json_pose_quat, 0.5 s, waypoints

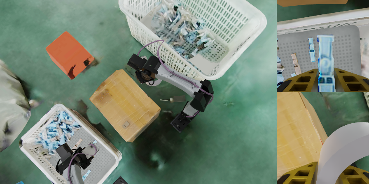R 306 -257 470, 16 -7 -98, -42 -91 -1, 18. L 245 239 329, 1 -32 -95, -100 4 -2, 18. Camera 82 20 1506, 18 -18 -97, -71 -70 0
{"right": {"position": [0.306, -0.257, 0.470], "rotation": [0.016, 0.973, -0.214, 0.087], "gripper": 0.018}, "left": {"position": [0.245, 0.239, 0.329], "rotation": [0.108, 0.683, -0.713, 0.119], "gripper": 0.018}}

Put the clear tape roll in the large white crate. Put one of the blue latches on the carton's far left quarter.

{"right": {"position": [0.244, -0.473, 0.473], "rotation": [0.042, 0.934, -0.339, 0.108], "gripper": 0.000}, "left": {"position": [0.374, 0.102, 0.343], "rotation": [0.096, 0.826, -0.538, 0.137], "gripper": 0.000}}
